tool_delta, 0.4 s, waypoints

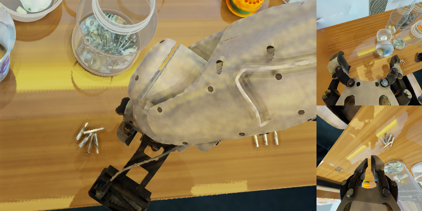R 157 796 149, 1 100 1, -85 0 52, 9. L -153 629 213, 20 57 80, 97 -2 -22, 120. Camera 847, 22 95 22, 97 -22 0

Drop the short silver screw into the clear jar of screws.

R541553504499501463499
